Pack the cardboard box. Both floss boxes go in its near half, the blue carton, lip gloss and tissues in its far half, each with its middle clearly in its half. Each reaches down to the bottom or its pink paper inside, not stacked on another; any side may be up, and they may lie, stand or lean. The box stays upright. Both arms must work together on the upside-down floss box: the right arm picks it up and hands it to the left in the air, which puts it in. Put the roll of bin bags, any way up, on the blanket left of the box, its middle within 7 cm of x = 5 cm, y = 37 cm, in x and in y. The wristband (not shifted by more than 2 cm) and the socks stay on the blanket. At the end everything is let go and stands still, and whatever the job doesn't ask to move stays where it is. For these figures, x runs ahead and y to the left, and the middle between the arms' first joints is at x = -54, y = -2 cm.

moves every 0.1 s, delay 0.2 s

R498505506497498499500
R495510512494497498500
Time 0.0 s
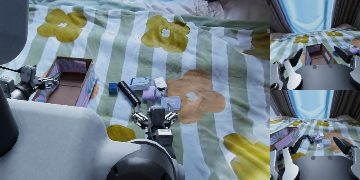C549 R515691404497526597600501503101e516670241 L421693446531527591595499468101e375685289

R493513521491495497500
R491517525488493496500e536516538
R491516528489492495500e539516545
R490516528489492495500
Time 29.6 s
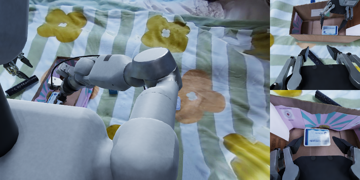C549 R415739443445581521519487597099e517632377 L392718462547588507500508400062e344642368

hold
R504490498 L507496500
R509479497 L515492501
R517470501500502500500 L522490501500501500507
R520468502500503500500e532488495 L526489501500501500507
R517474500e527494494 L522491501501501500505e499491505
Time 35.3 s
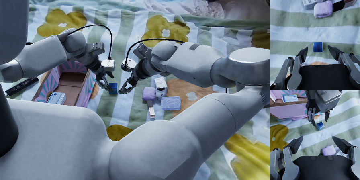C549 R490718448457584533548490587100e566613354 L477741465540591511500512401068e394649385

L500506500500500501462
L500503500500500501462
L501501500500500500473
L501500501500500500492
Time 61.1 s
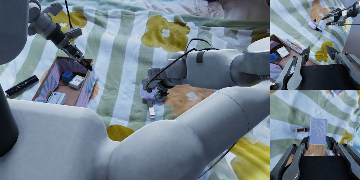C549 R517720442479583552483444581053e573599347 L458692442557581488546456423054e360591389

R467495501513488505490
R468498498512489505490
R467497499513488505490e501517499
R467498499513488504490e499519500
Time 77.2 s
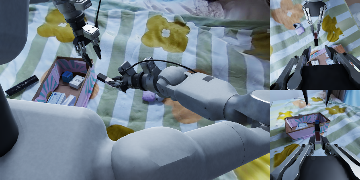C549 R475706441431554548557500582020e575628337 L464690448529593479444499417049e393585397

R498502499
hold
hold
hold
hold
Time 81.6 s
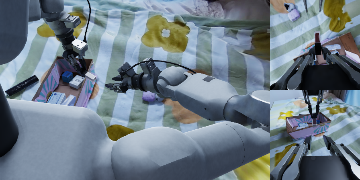C549 R475707440430554547556500583043e575629337 L446709456523596486449500414021e383600397

L466500515502500505490
R504497497 L468508515503499505490
R508494495 L471515512503499505490e495510499
R512490492 L476524509502499505490
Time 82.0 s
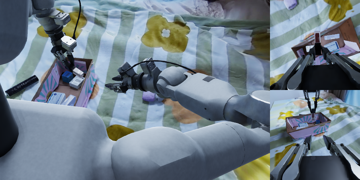C549 R475706440431554547556500583043e575628336 L435709461518598489449500414021e382600397

R512487490 L484529506502499504490
R514483487500500500528 L488532505502499504490
R516480485500500500528 L487533503502499504490
R509487490499500500519 L491520502501500503490
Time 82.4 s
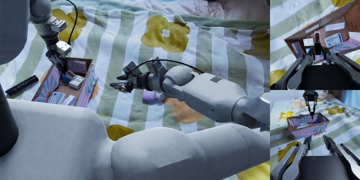C549 R481702437431554548556499583046e578626332 L427719465512599494450500414021e382605397

R505489492499499500505 L493518501
R504489491 L495519503501500502490
R508489493 L494522501
R504494495 L497513499
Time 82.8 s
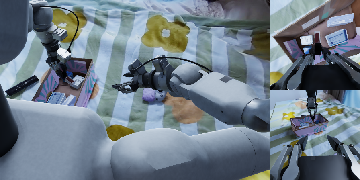C549 R485697434431555547556500583069e581622327 L424728466509600495450500413021e385610397

R501495495500500501531 L497510501e500512498
R502495495500500501531 L497510501e500513498
R502495496500500500522 L500511499
R501495496500500500507 L499509500
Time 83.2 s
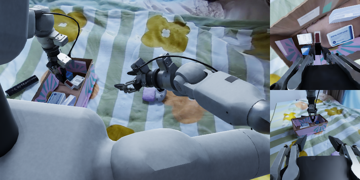C549 R488694432431554548557500582094e583620324 L423734467507600496450500413021e386615397

R501495496 L500507500
R502496497 L499507500
R502496497 L499507500
R500497497 L499505501
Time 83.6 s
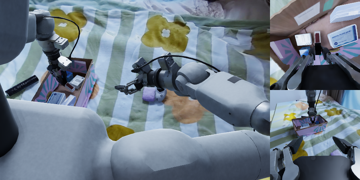C549 R489692431431554548557499582100e584619322 L423738466507600496450500413021e387619397

R500499498 L500503501500500501517
R499500498 L500502501500500501517
R499500498 L499501499500500501513
R499500498 L498501499
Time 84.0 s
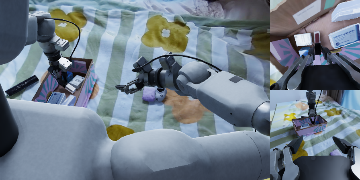C549 R489692431431554548557499582100e584619321 L423739467507600496450500413028e388620397

hold
hold
hold
hold
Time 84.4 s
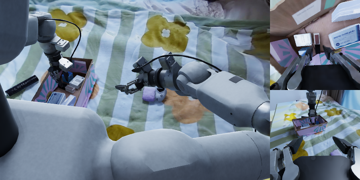C549 R489692431431554548557499582100e584619321 L423739467507600496451500413035e388619397

L498488500
L498477500
L499463502
L500456501
L501452501500501499540
L502451501500500499540
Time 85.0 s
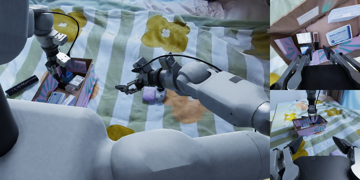C549 R489692430431554548557499582100e584619321 L421730467506600496451499413035e384613397

L502459501501500499540e485479497
L502466501501501499535e488484497
L503482499500500499524
L503493501500500500512
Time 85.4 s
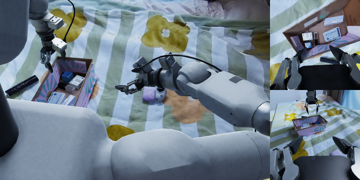C549 R489692430431554548557499582100e584619321 L421712467506600496450500413088e378602396

L502499499
hold
hold
hold
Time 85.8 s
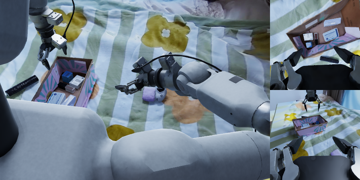C549 R489692430431554548557499582100e584619321 L422710467506600496450500413100e377601396

hold
hold
hold
hold
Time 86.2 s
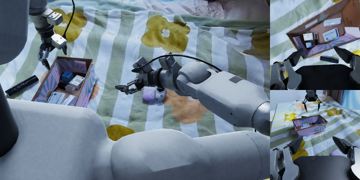C549 R489692430431554548557499582100e584619321 L421710467506600496450500413100e377601396

hold
hold
hold
hold
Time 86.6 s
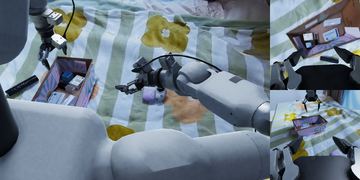C549 R489692430431554548557499582100e584619321 L421710467506600496450500413100e377601396

hold
hold
hold
hold
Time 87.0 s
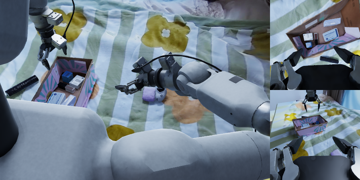C549 R489692430431554548557499582100e584619321 L422710467506600496450500413100e377601396

done
